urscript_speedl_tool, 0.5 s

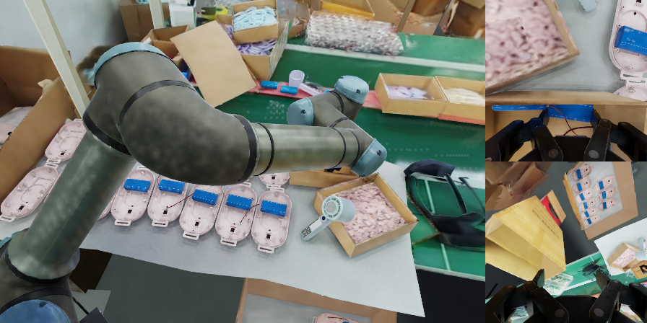R 417 322 -88, 35 87 34, -73 2 68, 87. L 216 730 594, -13 99 -2, -99 -12 5, 71. Camera 749, 0 75 66, 100 -1 0

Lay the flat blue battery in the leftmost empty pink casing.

speedl(in_tool([0.000, 0.000, 0.000, 0.00, 0.00, 0.00]), a=5) # right
rq_move(0) # right
speedl(in_tool([-0.004, 0.004, -0.035, 0.00, 0.00, 0.00]), a=5) # left
rq_move(85) # left
